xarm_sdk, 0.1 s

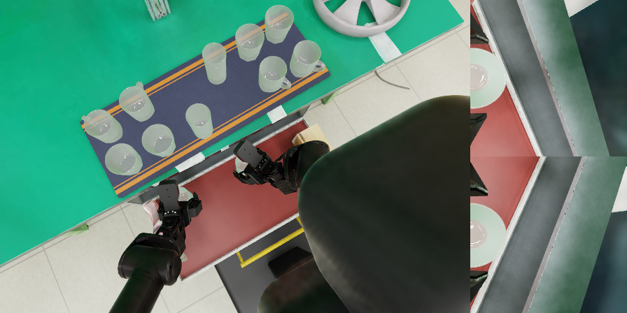R 298 -1 -157, 52 25 -82, 44 -90 0, 79. L 293 230 -157, 54 -20 -82, -33 -94 0, 79. Camera 156 105 828, 17 -9 -98, -47 -89 0
right.set_servo_cartesian([297.8, -0.7, -156.8, -179.8, -35.2, 25.7])
right.set_gripper_position(629)
left.set_servo_cartesian([293.3, 229.7, -157.4, 179.8, -35.2, -19.4])
left.set_gripper_position(631)

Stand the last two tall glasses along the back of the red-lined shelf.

right.set_servo_cartesian([296.4, -2.3, -151.4, -179.9, -35.3, 25.7])
right.set_gripper_position(634)
left.set_servo_cartesian([292.4, 230.3, -154.7, 179.8, -35.2, -19.4])
left.set_gripper_position(629)
